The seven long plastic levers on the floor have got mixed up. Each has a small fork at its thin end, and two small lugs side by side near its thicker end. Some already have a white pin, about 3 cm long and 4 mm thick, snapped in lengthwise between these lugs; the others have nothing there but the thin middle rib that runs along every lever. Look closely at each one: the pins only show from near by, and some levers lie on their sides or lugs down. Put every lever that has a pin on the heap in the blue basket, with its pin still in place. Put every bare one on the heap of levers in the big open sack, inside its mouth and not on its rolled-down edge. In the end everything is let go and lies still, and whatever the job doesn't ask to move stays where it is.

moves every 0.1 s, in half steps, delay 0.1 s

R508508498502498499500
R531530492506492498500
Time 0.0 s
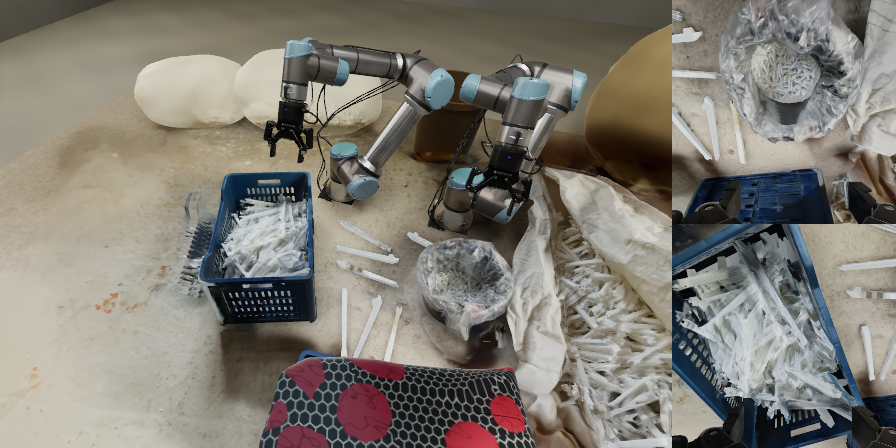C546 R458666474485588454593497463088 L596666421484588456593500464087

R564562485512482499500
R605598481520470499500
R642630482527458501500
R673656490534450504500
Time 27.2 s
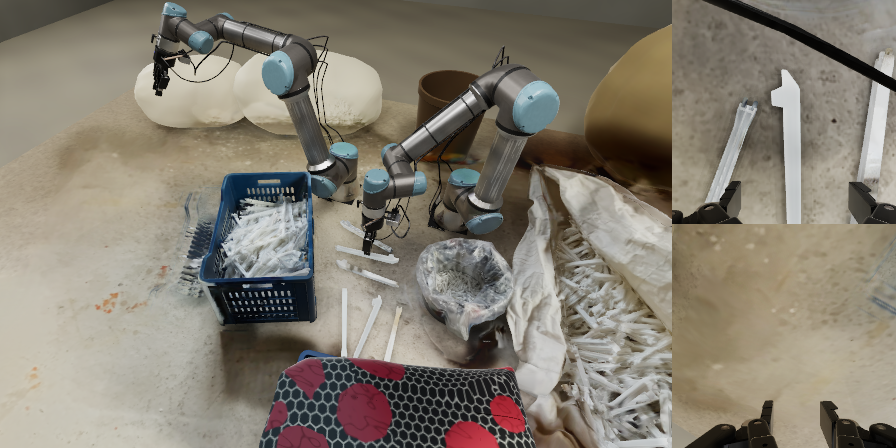C546 R318671595454587484548510413042 L527752465500600500470500405080

L498520501500500500470
L498520501500500500485
L498528501500500500494
L500536500500500500494
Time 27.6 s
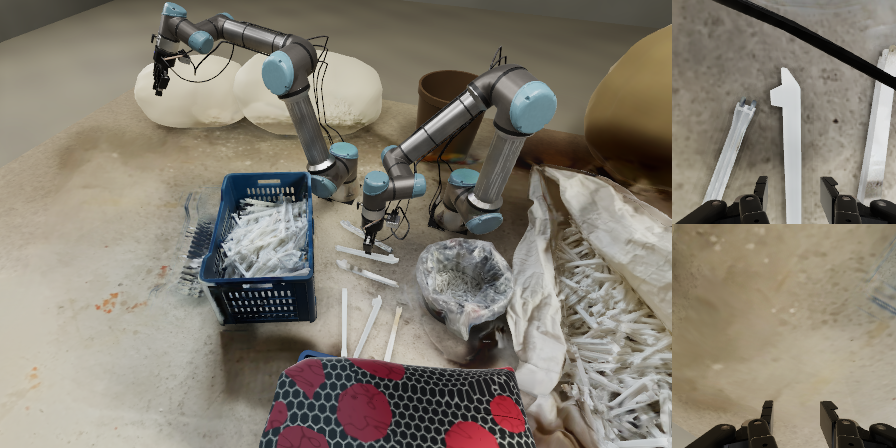C546 R318671595454587484548510413042 L527754465500600500470500405045

L500542500
L500546500
L500544500
L500536500
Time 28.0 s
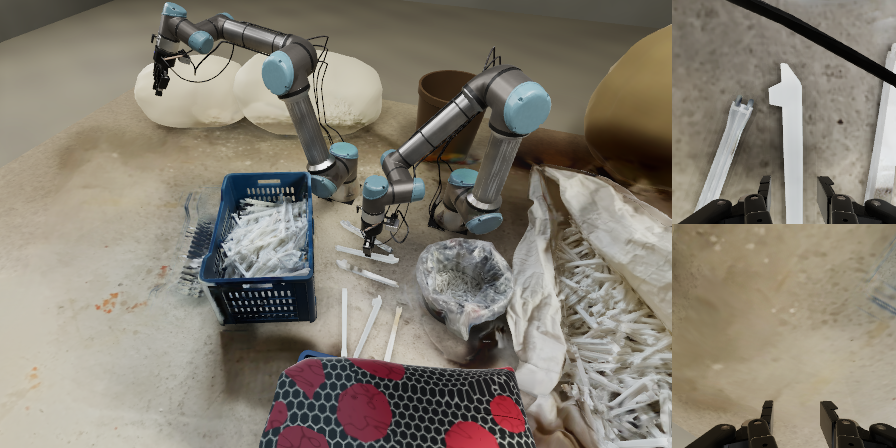C546 R318671595454587484548510413042 L527760465500600500470500405041

L500530500
L500524500
L500520500
L500514500500500500460
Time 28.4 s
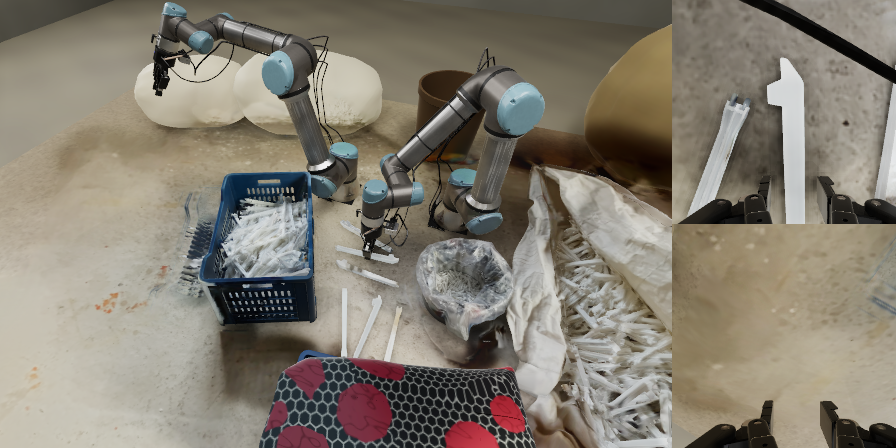C546 R318671595454587484548510413042 L527763465500600500470500405041

L500510500500500500460
L500506500500500500460
hold
L500502500500500500474
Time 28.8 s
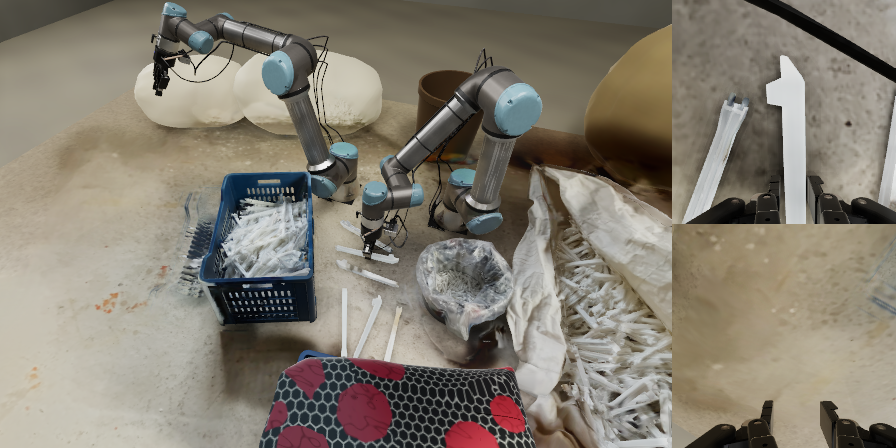C546 R318671595454587484548510413042 L527764465500600500470500405021

L500500500500500500483
L500500500500500500483
L500500500500500500483
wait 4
L500488500
L501476502
L501464502
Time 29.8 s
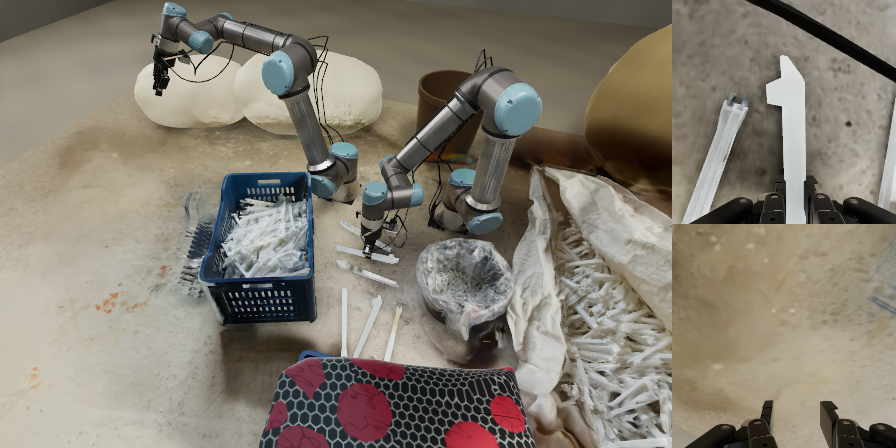C546 R318671595454587484548510413042 L527764465500600500470500405017

L498454501
L496450501
L496448501
L496452501
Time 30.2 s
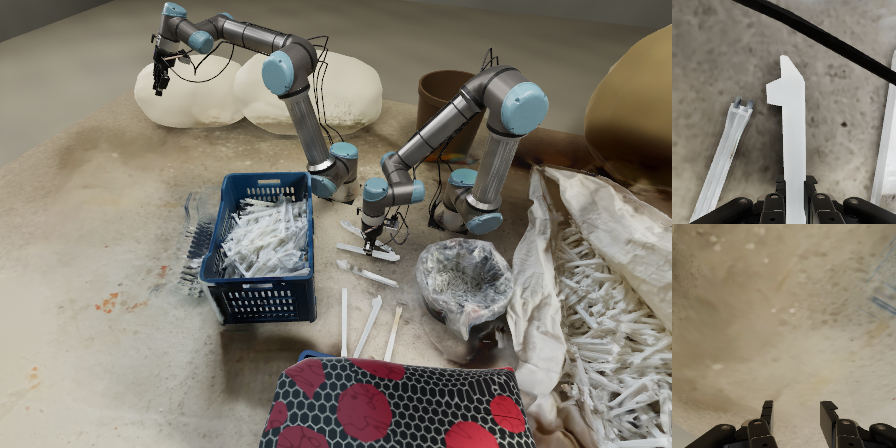C546 R318671595454587484548510413042 L528760465500600500470500405017

L496464501
L498474499
L498484499
L498490499
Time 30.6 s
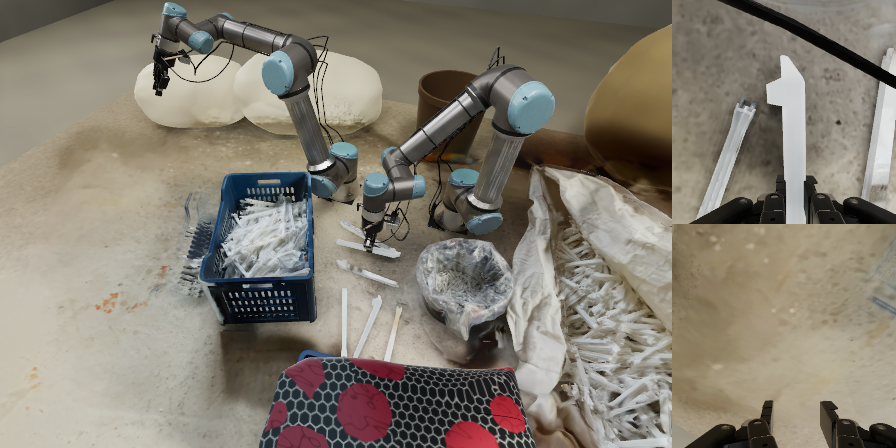C546 R318671595454587484548510413042 L527755465500600500470500405017

L498494499
L498494499
L498496501
hold
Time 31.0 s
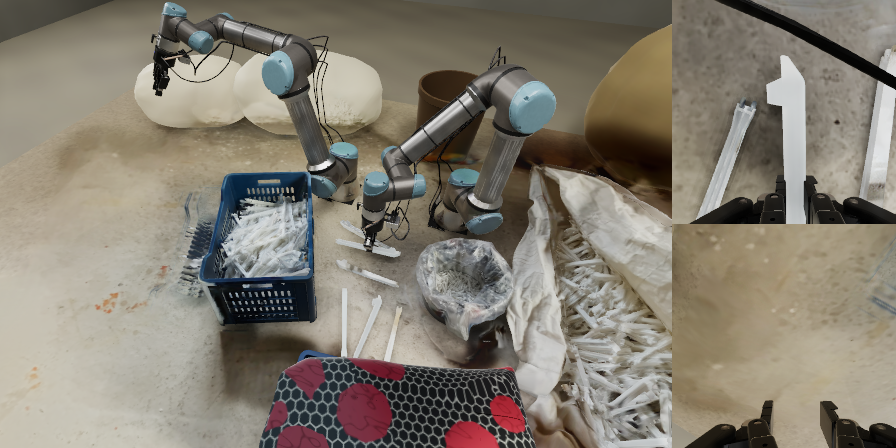C546 R318671595454587484548510413042 L527755465500600500470500405017

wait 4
L498496494500496500490
L493484475500484500490
L489464443500466500490
L486440405499444498490
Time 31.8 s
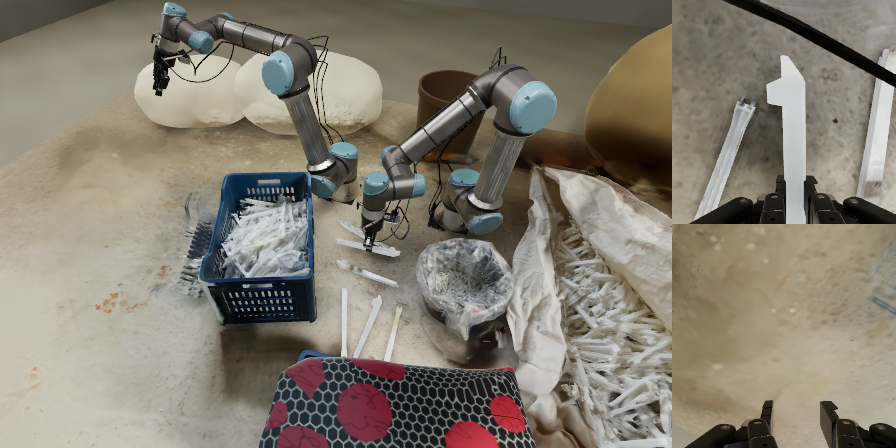C546 R318671595454587484548510413042 L527753463500600500473500404017

L490412364499422498490
L500384324498400499490
L519358288498382499490
L524384329498404499490
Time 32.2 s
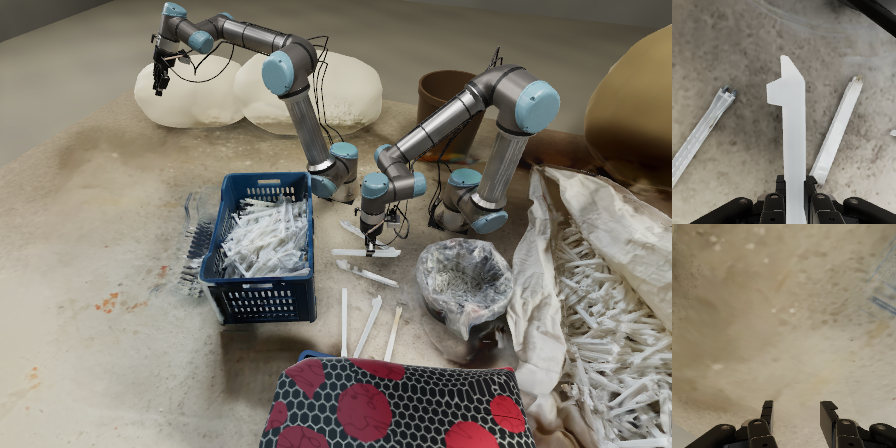C546 R318671595454587484548510413042 L525744450500600499501499400017

L547366308498394499490
L579348294498384499490
L570376333498406499490
L603354314498392499490
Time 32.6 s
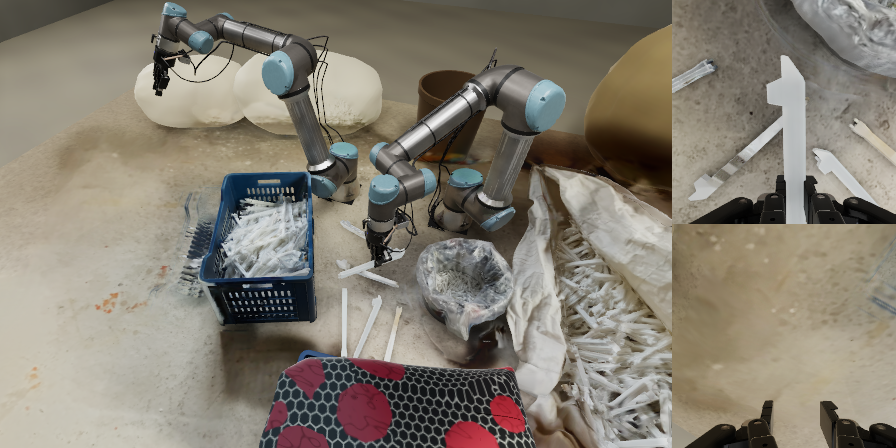C546 R318671595454587484548510413042 L530727426501600499545498411017

L636336308498382499490
L617368346498404499490
L651350341498392499490
L679340346498386499490
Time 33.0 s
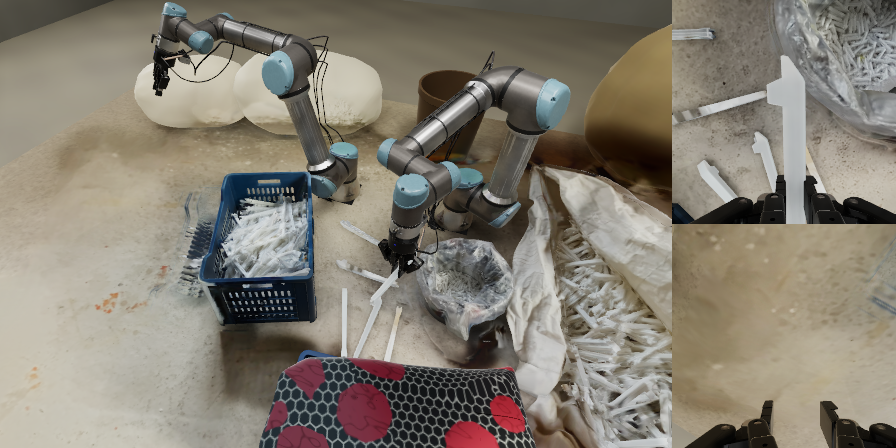C546 R318671595454587484548510413042 L543710405502600498579497439017

L649372381498408499490
L673360387498402499490
L687358400498400499490
L650390426498422499490
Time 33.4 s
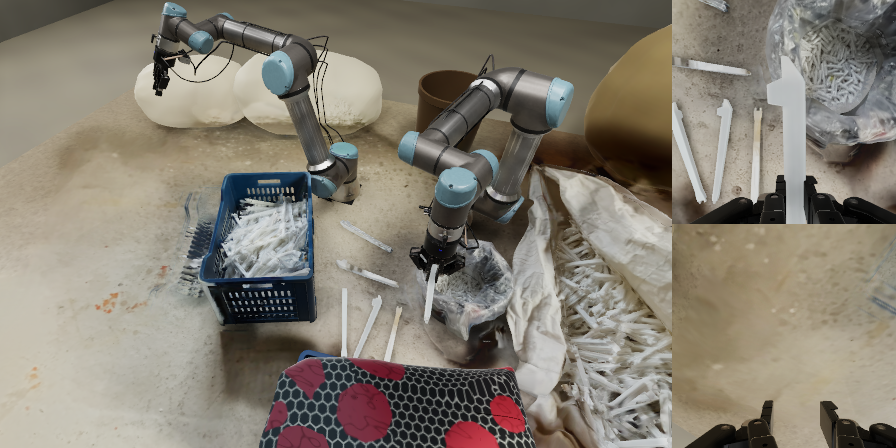C546 R318671595454587484548510413042 L561692389503600498597496477017

L661388436498420499490
L654396450498426499490
L644406458498432499490
L616426470499446498490
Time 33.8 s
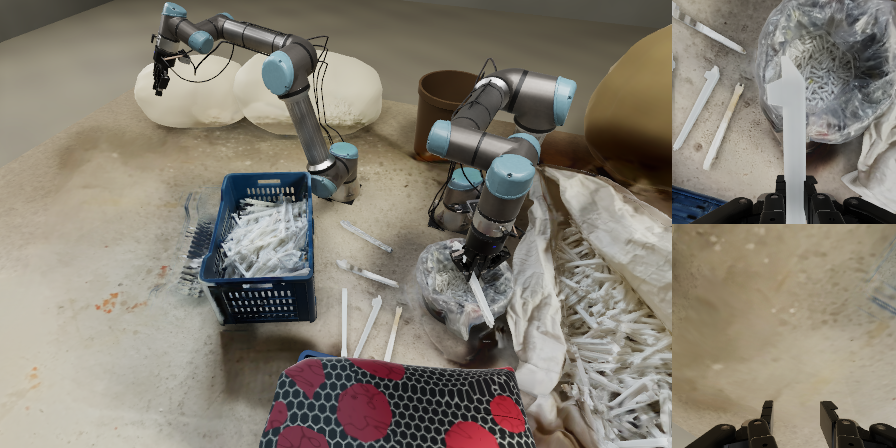C546 R318671595454587484548510413042 L581678380504600498599496511017

L580450481499464498490
L549472489500478500490
L526486495500488500490
L514494496500494500490
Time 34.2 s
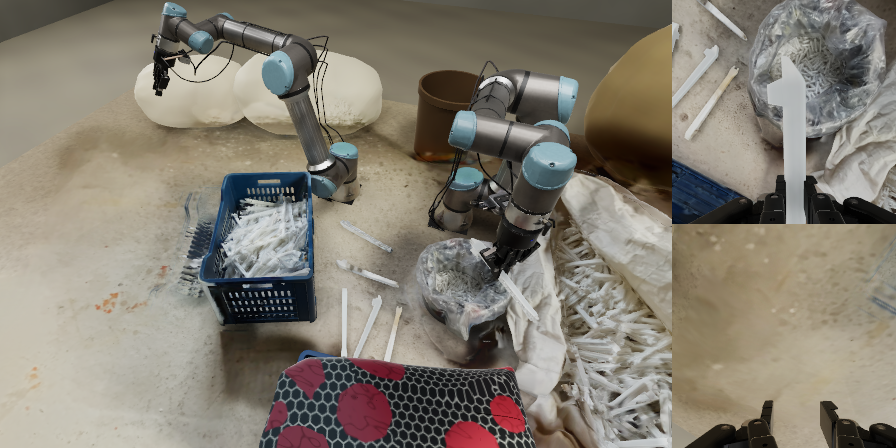C546 R318671595454587484548510413042 L592671378505600499596496528017

L508500498
L504500499
hold
hold
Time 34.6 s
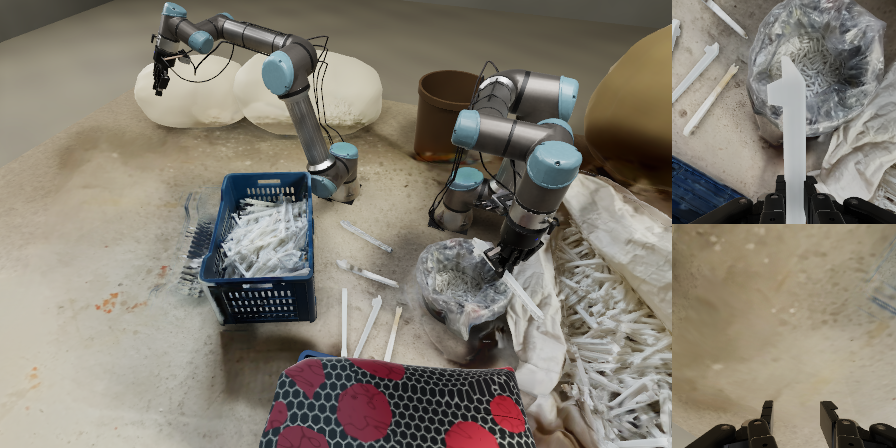C546 R318671595454587484548510413042 L593670377505600499595496530017

hold
L504506493
L516516473499506498490
L537532445499512498490
L563552409499518496490
L596574376499524496490
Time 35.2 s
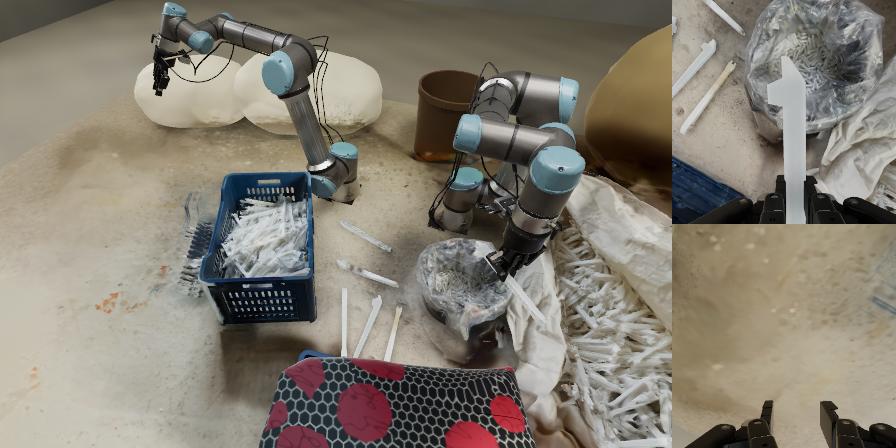C546 R318671595454587484548510413042 L595672374505600499596495529017

L631598350498530494490
L665620333498536494490
L638598369498530494490
L662612367500532494490
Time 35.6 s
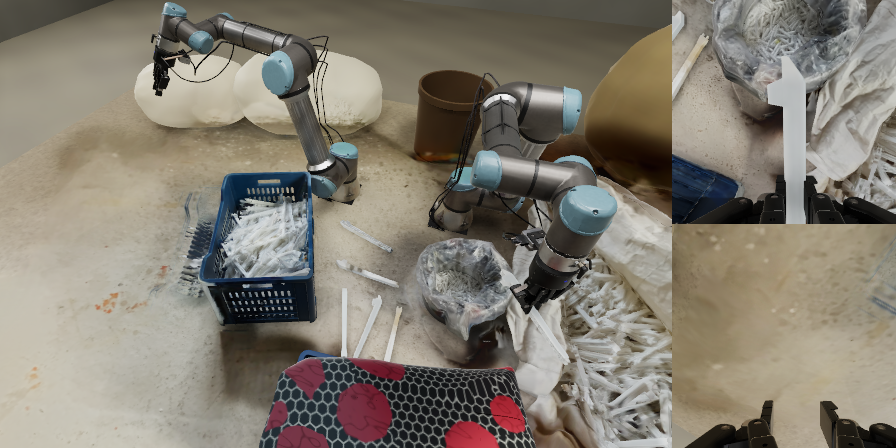C546 R318671595454587484548510413042 L609683358507600498598493518017

L685626369502534493490
L653602396500526494490
L680620396502530493490
L700632403502532493490
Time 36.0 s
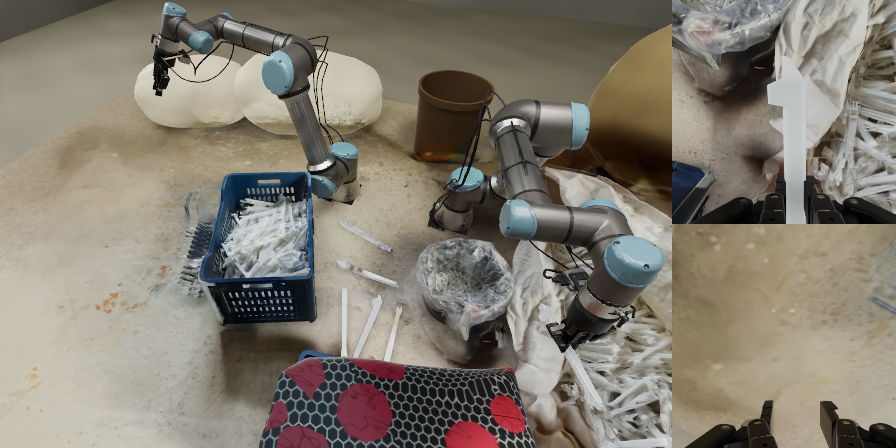C546 R318671595454587484548510413042 L631698341510599497599490504017

L662608425502526493490
L680618430502526493490
L685620442502526493490
L687622449504526493490
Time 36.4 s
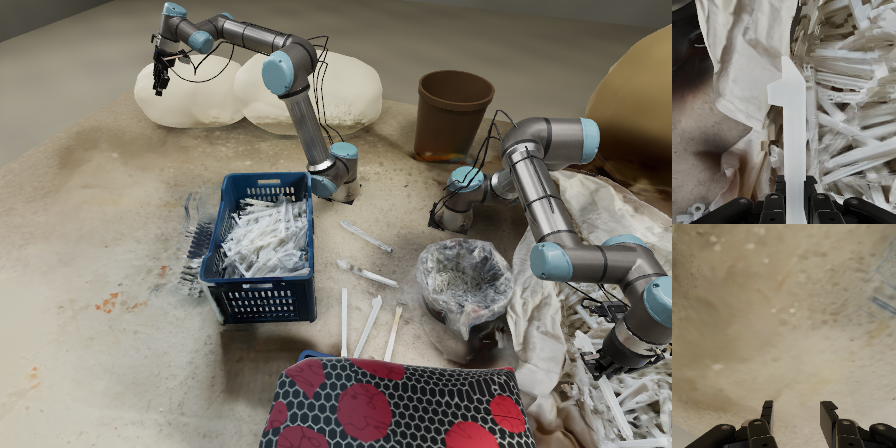C546 R318671595454587484548510413042 L650710333512599497599488493017

L671612460504524493490
L636588473503518495490
L591560483501512498490
L553534490501508498490
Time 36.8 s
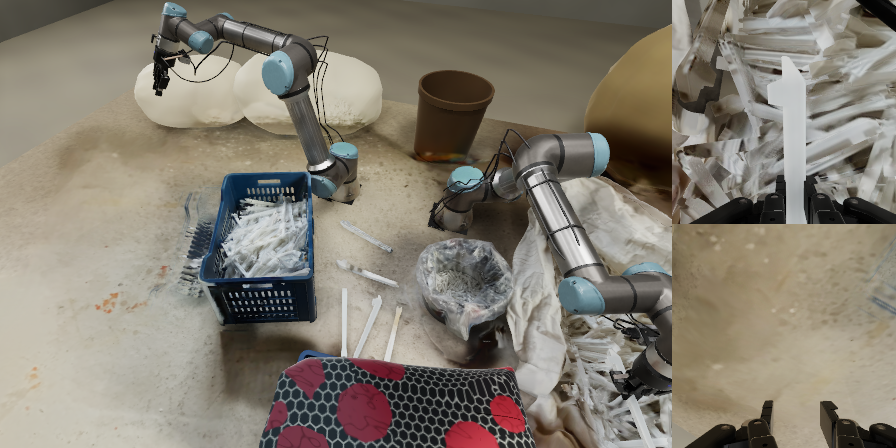C546 R318671595454587484548510413042 L672725327514599497597485483017

L528518495
L512508497
L506504498
hold
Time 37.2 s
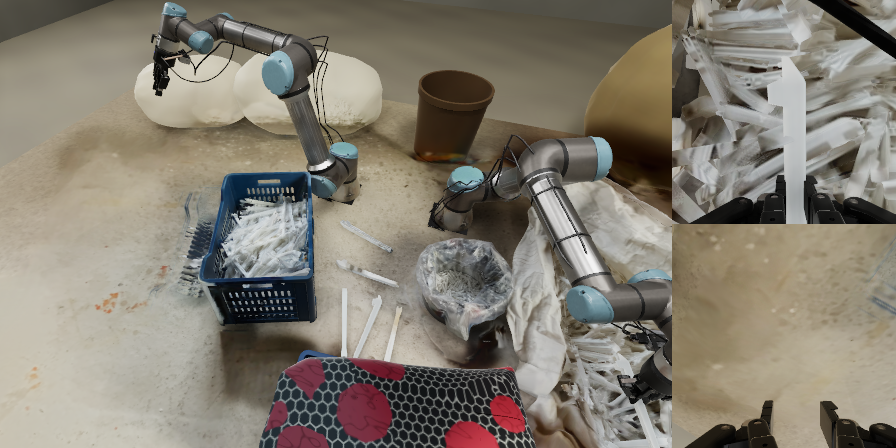C546 R318671595454587484548510413042 L675727327515599498597485481017

hold
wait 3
L498510501
L498524501
L498536501
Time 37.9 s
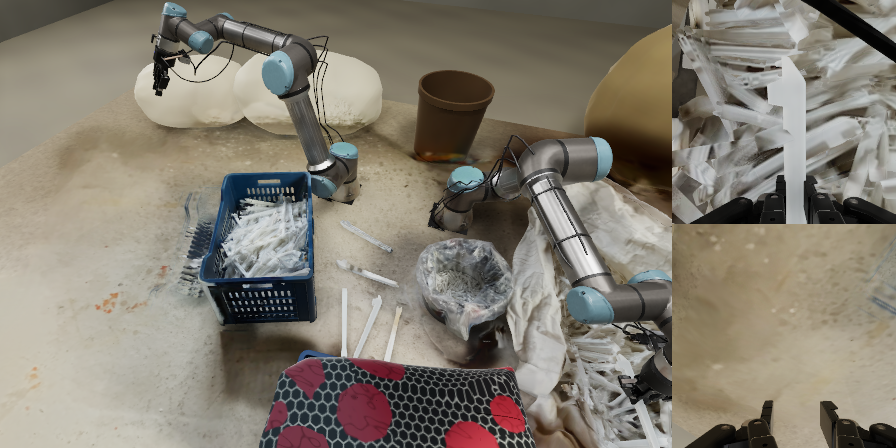C546 R318671595454587484548510413042 L675727326515599497597485481017

L499546502
L499550502
L499552502
L499552502
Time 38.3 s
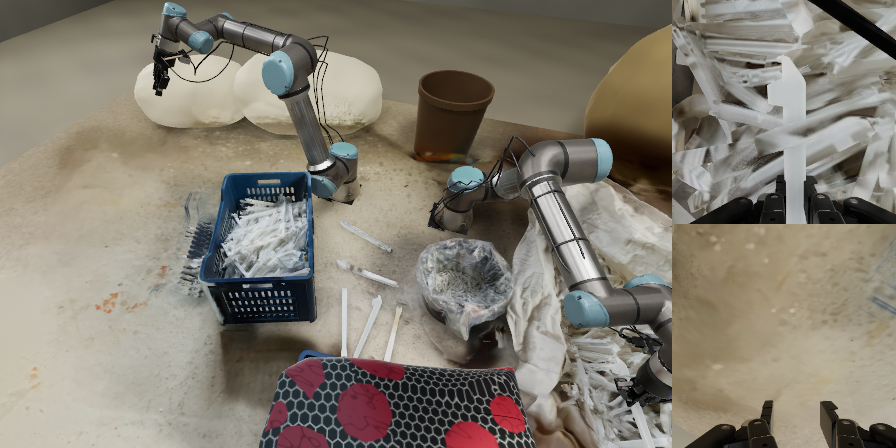C546 R318671595454587484548510413042 L675732326515599497597485481017

L499546502
L499540502
L499532502
L499528502
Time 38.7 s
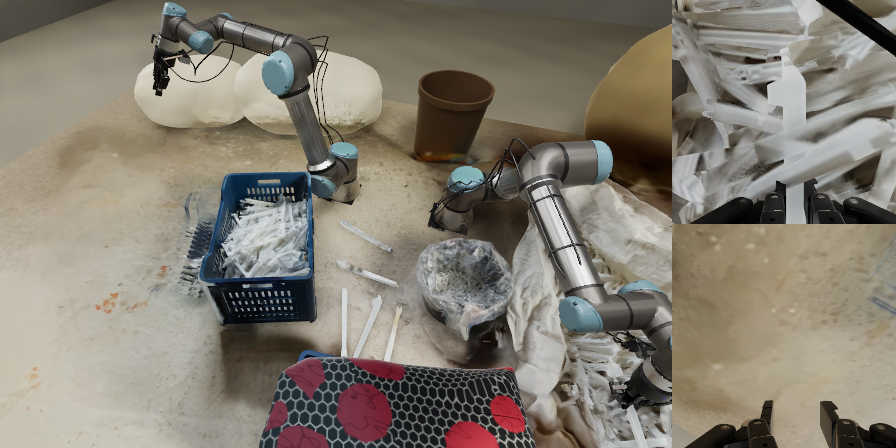C546 R318671595454587484548510413042 L675737326515599497597485481017

L498526501
L498526501
L498524501
L499520502501500502514
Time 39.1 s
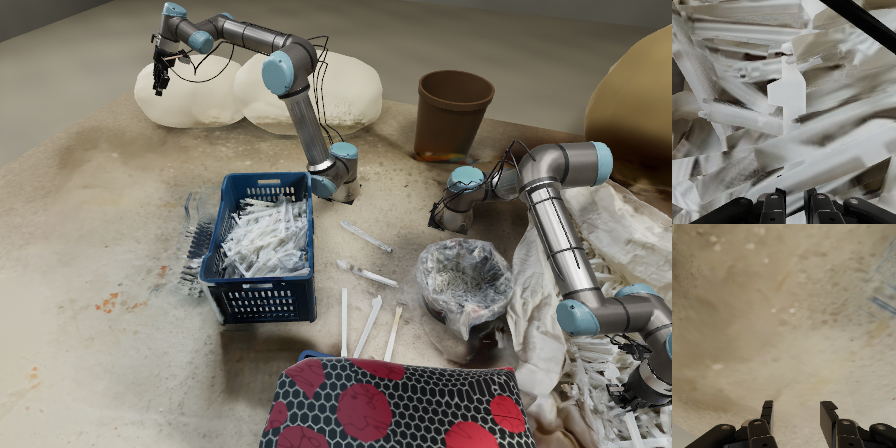C546 R318671595454587484548510413042 L675740326515599497597485481017

L499514502501500502513
L499510502501500502513
L499506502500500500513
L499504502500500500507
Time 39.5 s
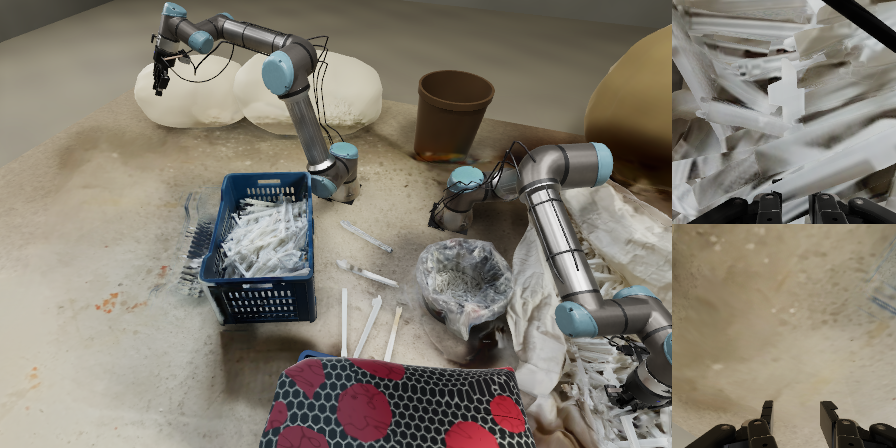C546 R318671595454587484548510413042 L675741326515599497597485481026

L499504502
hold
hold
hold
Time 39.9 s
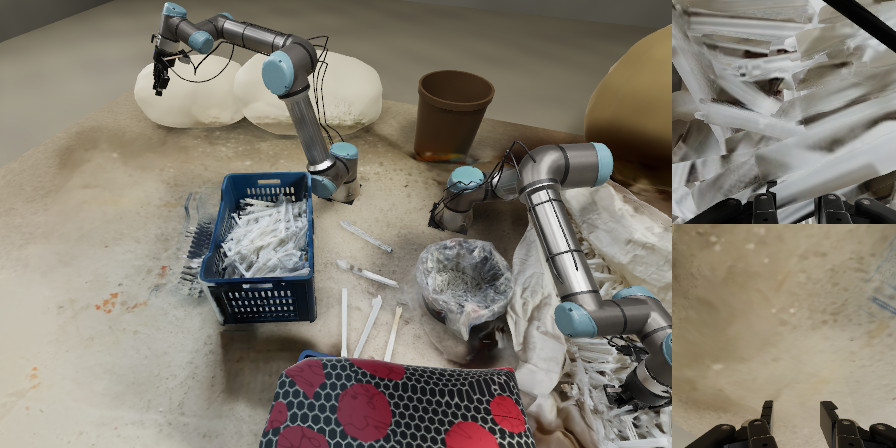C546 R318671595454587484548510413042 L675742327515599497597485481030

hold
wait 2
L500484500
L502474499
L502464499500500500511
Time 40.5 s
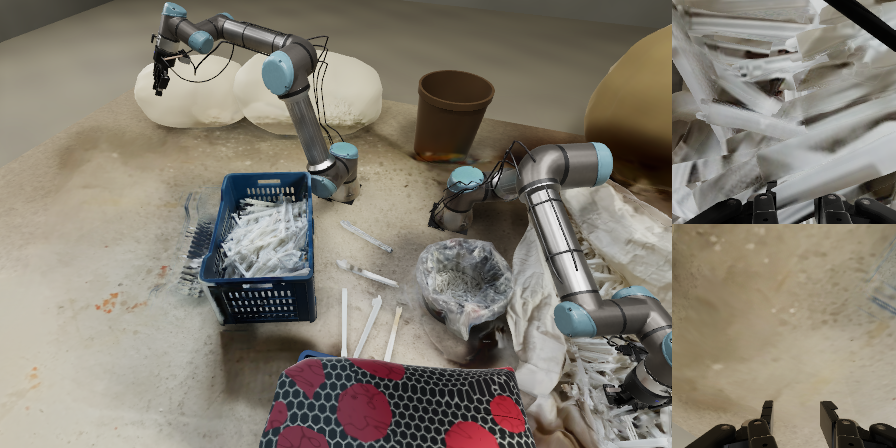C546 R318671595454587484548510413042 L675742327515599497597485481030

L501454498500500500511
L501452498500500500511
L502450499500500500511
L502448499
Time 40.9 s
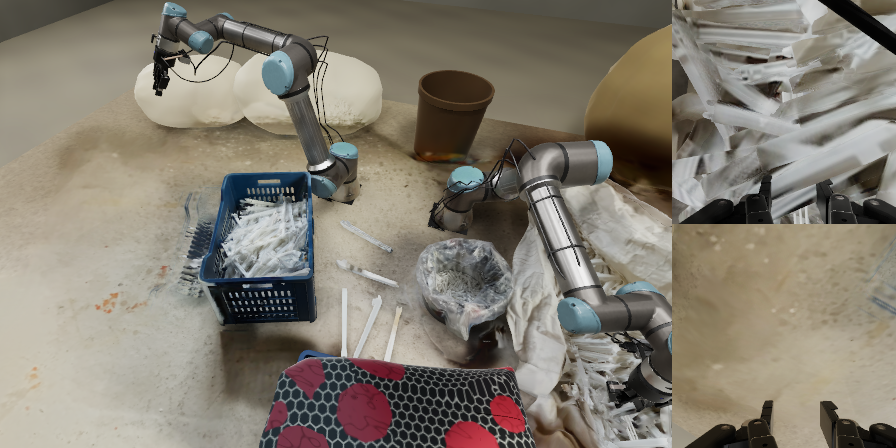C546 R318671595454587484548510413042 L675737327515599497597485481040

L500448500
L500456500
L502468499
L502480499
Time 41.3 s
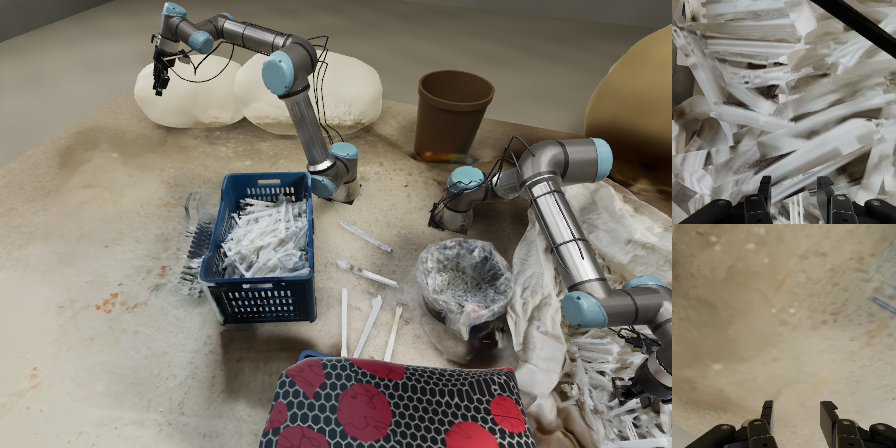C546 R318671595454587484548510413042 L675732327515599497597485481041

L501488498
L501494498
L501496498
hold
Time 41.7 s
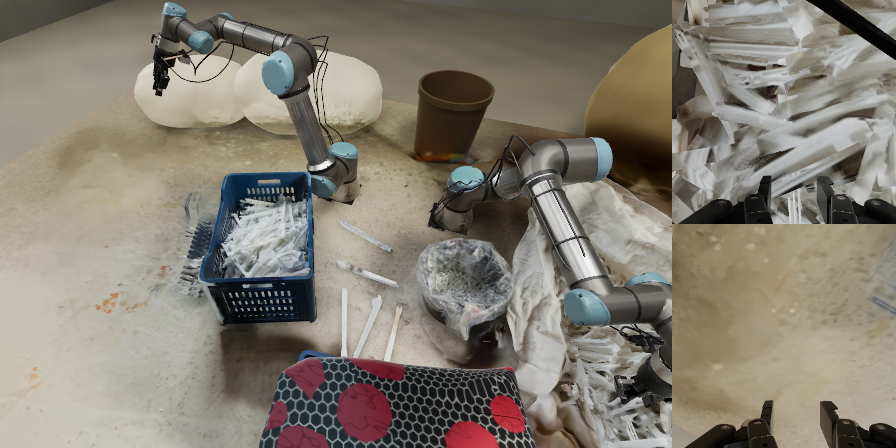C546 R318671595454587484548510413042 L675730327515599497597485481041

hold
hold
hold
L501504502
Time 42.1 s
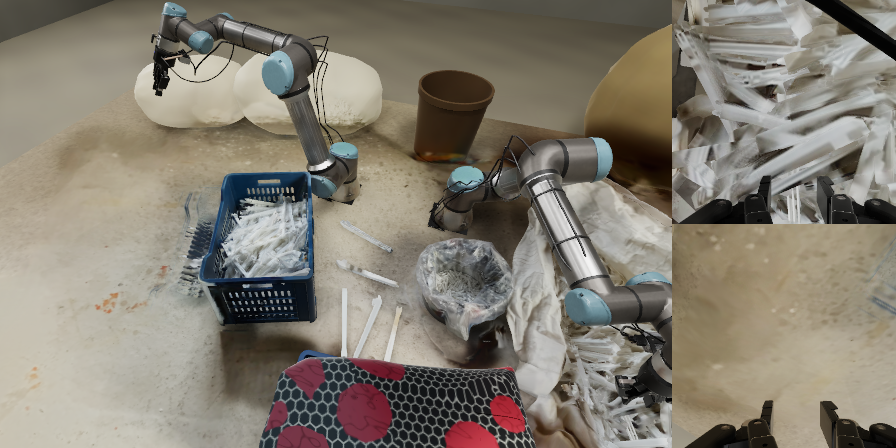C546 R318671595454587484548510413042 L675729326515599497597485481041

L501504502
L499504502
L498504501
L498504501
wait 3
L473488509501498502500
L414460537500496506500
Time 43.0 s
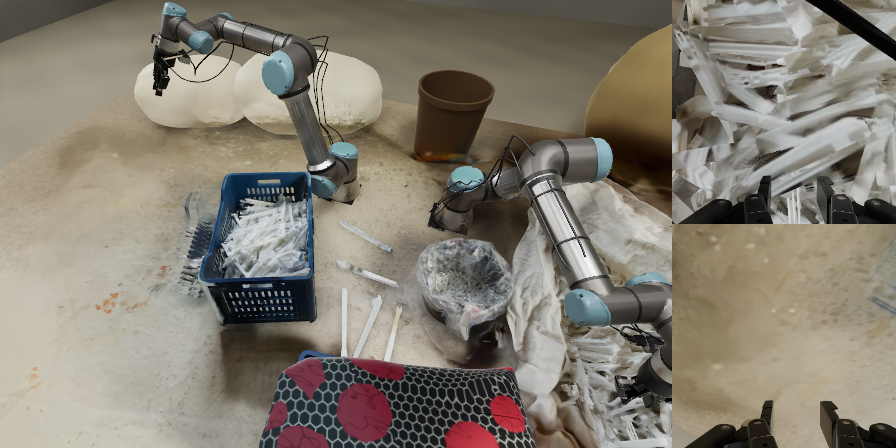C546 R318671595454587484548510413042 L675730327515599497597485481041

L340426577501494512500
L281398621500492516500
L313412606502492514500
L313416623502492514500
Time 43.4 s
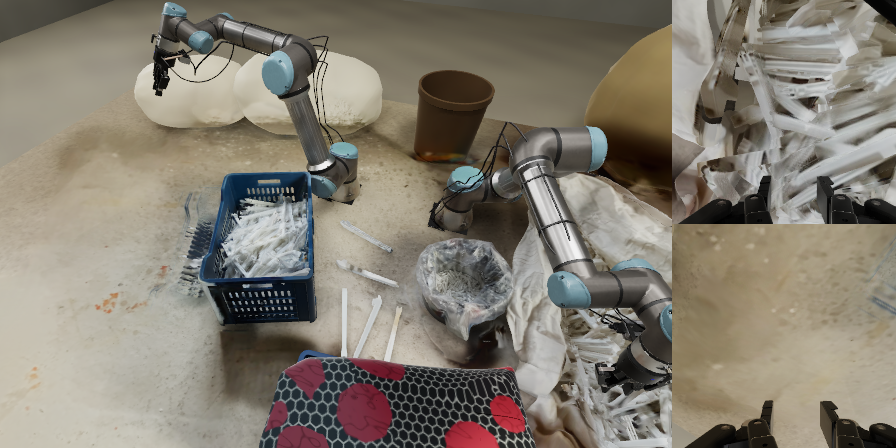C546 R318671595454587484548510413042 L659723334511599498598489483041

L351434609503494512500
L393454581502496508500
L434470554
L465482532
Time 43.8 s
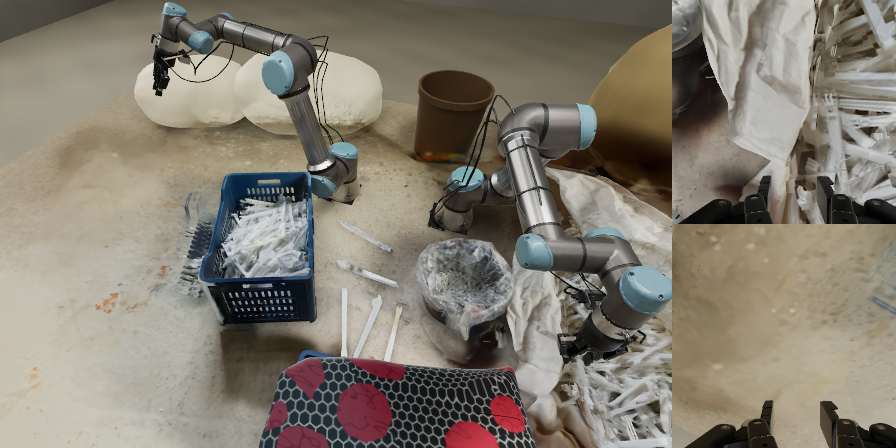C546 R318671595454587484548510413042 L640715346506600499599494485041

L484488517
L492492508
L497494503
hold
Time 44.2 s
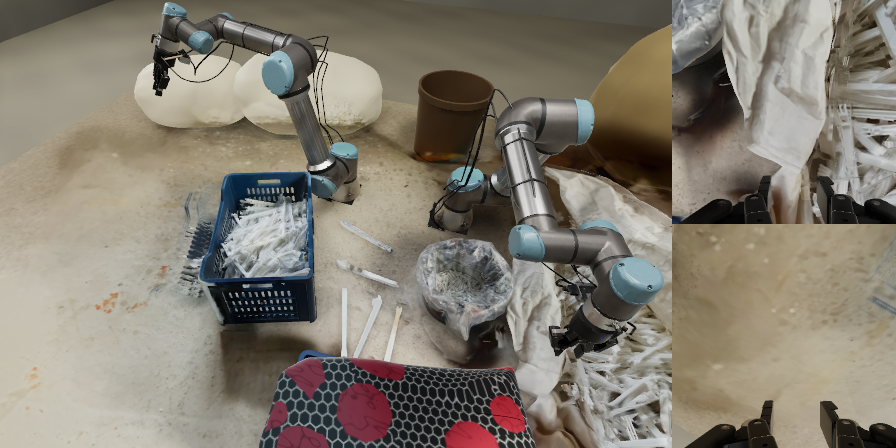C546 R318671595454587484548510413042 L637714349505600500599495486041

hold
L503500497
L503500497
L503500497
L503500497
hold
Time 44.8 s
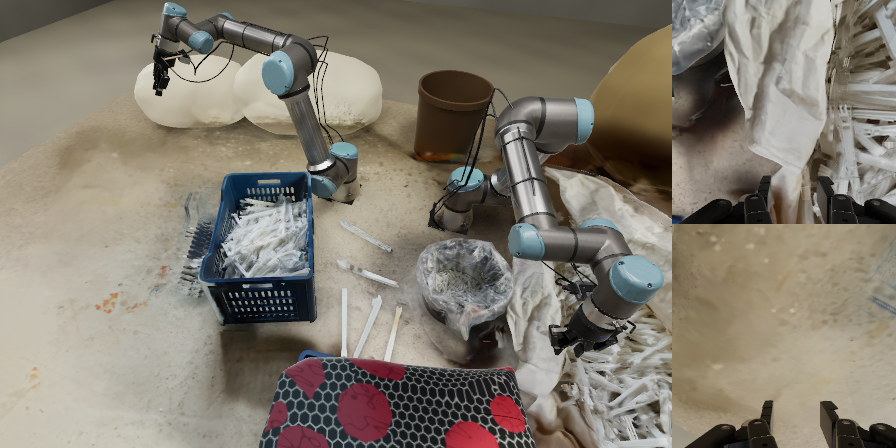C546 R318671595454587484548510413042 L637713349505600499599495486041

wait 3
L479508499
L421526498500504500500
L335552501499508502500
L238584516499516504500
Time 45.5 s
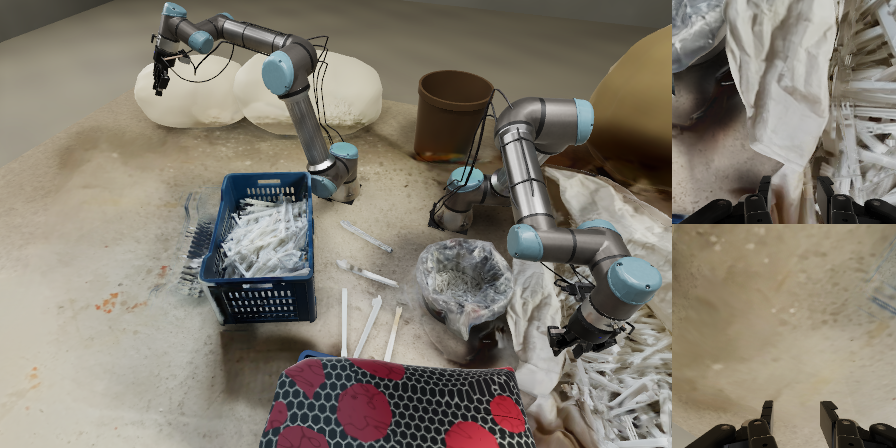C546 R318671595454587484548510413042 L632715349505600499599495485041

L267574519499514504500
L204592546501518504500
L276570544501514502500
L216590578501518504500
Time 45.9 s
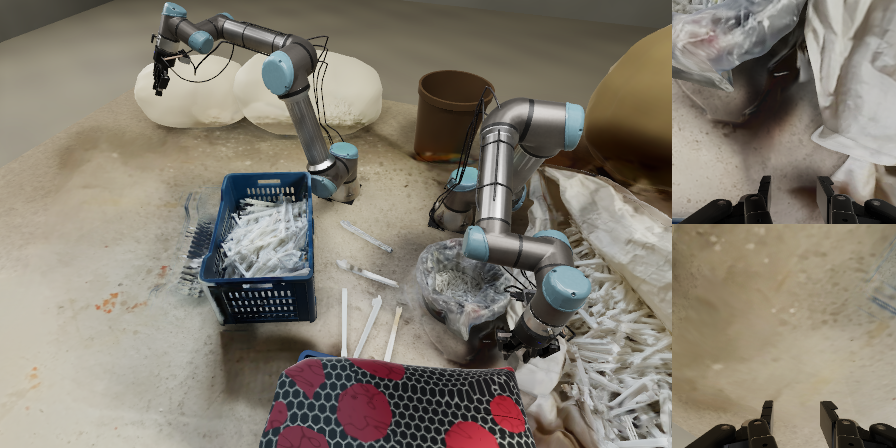C546 R318671595454587484548510413042 L605723351504600499598496479041

L282570569501514502500
L227590610501518504500
L290570592501514504500
L248588636501518504500
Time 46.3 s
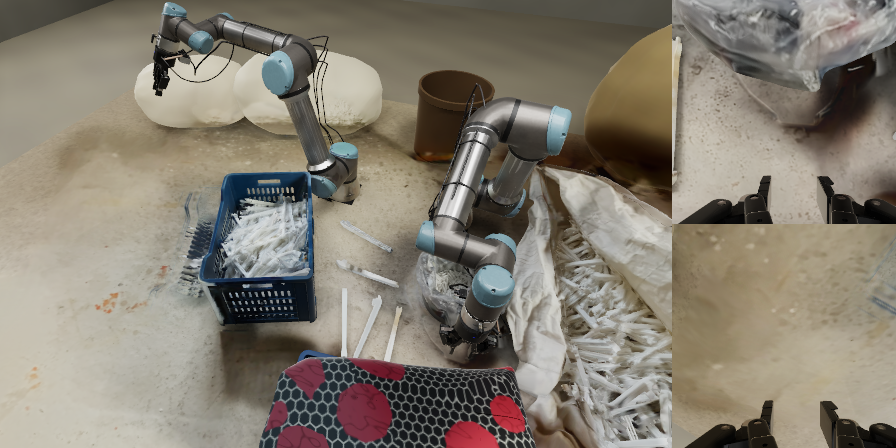C546 R318671595454587484548510413042 L575733359502600499596497473041

L309566609501514502500
L282578647503516503500
L338558616502512501500
L327566644502514501500
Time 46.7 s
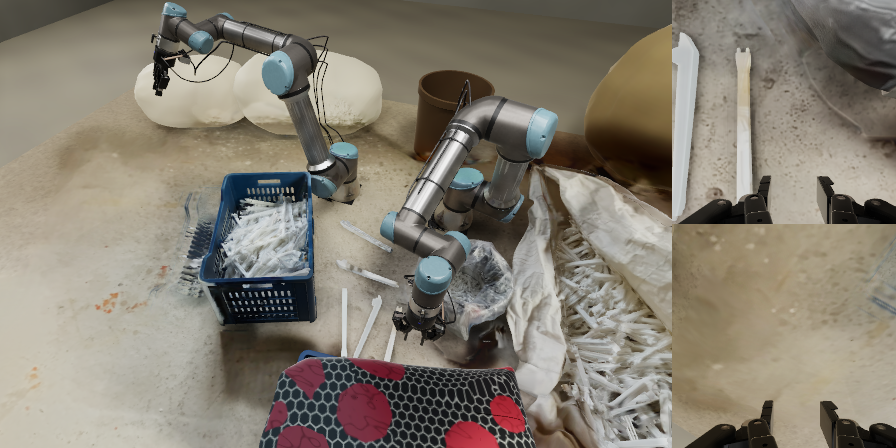C546 R318671595454587484548510413042 L549742373501600499594498466041

L340564649502514501500
L365558634502512501500
L404542599502508501500
L442526565
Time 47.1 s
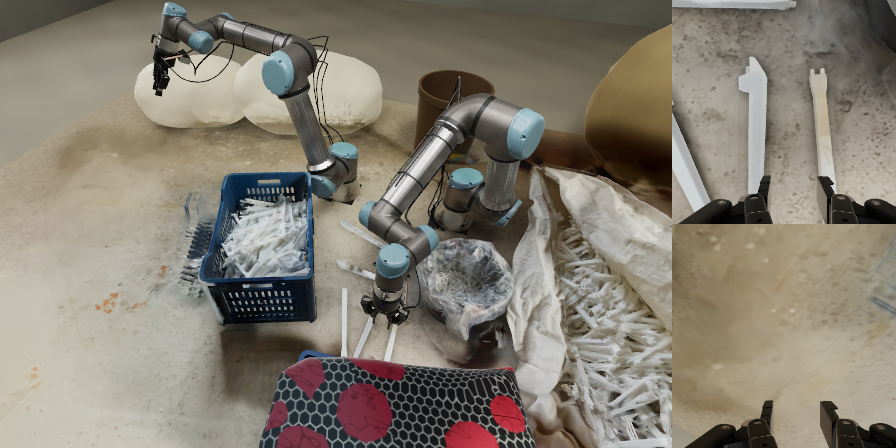C546 R318671595454587484548510413042 L530749389501600500592499461041

L470514537
L487508520
L494504510
L498502507
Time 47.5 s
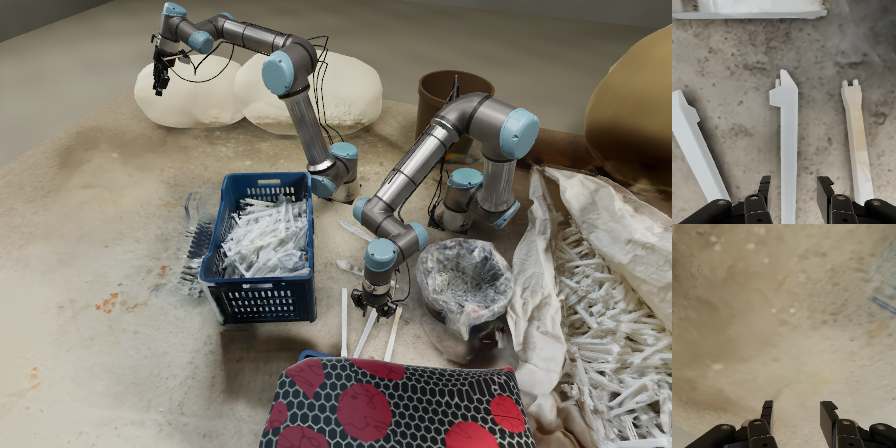C546 R318671595454587484548510413042 L524752395500600500591500460041

L499502504
hold
hold
hold
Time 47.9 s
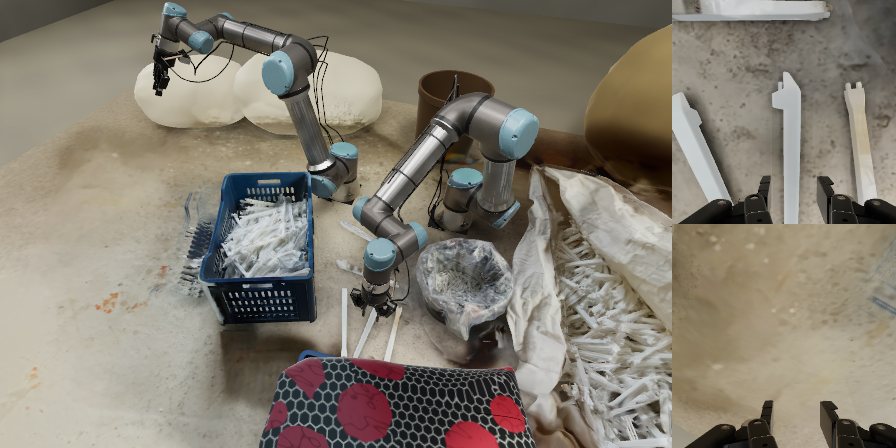C546 R318671595454587484548510413042 L524752395500600500592500460041

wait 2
L499510496
L499522496
L499534496500502500500
L499544496
L499546496
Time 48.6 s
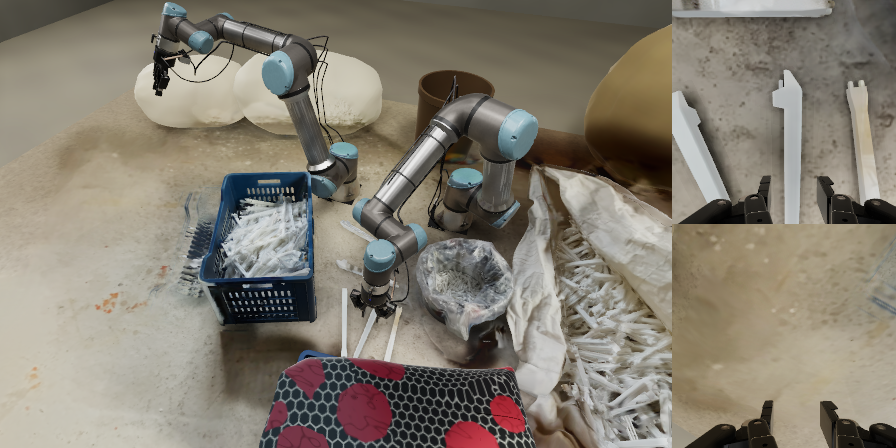C546 R318671595454587484548510413042 L524754395500600500591500459041

L499548498
L499548498
L500542500
L500536500
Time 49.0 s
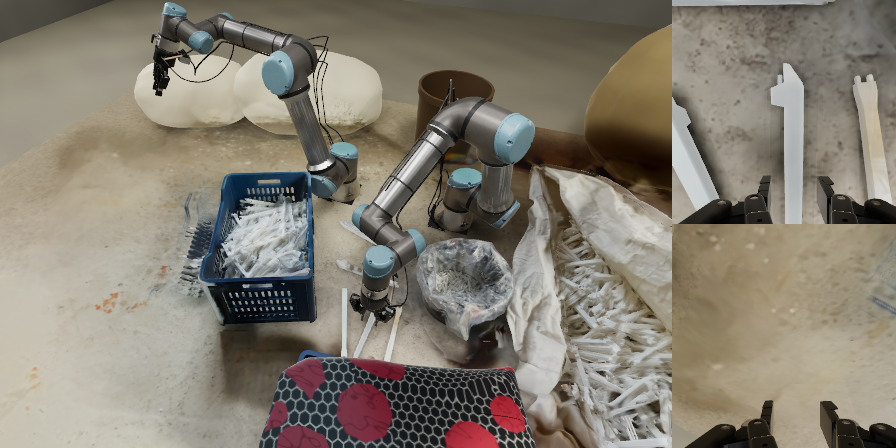C546 R318671595454587484548510413042 L524759395500600500591500459041

L500530500
L500526500
L502522499
L502516499500502500460
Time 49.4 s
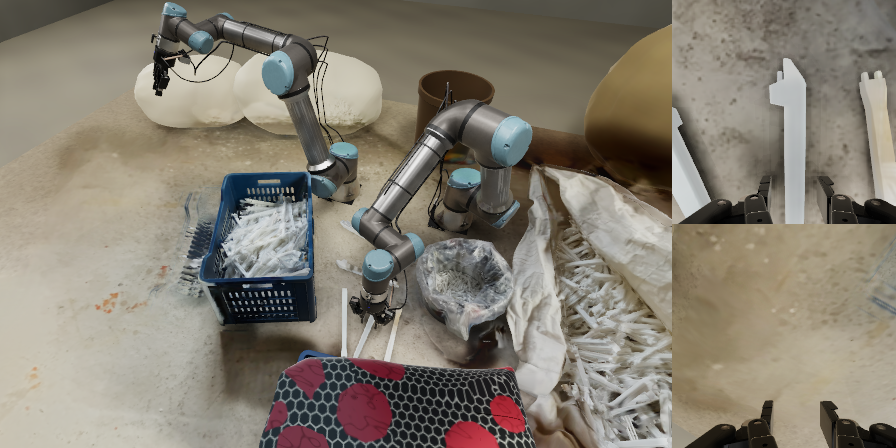C546 R318671595454587484548510413042 L523763395500600500591500459041

L502512499500502500460
L502508499500502500460
L500506500
L500504500500500500474
